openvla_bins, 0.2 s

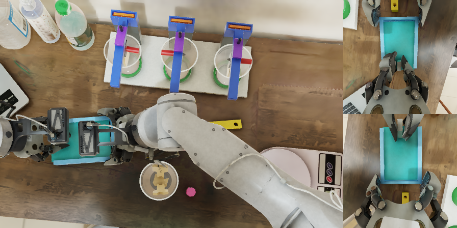R -151 55 986, -67 16 72, -7 -98 16, 111. L -242 60 966, 59 8 80, 8 98 -16, 10. Camera 1007, 0 -16 -99

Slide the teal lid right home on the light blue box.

128 128 128 128 128 128 148 125 128 130 128 127 128 0
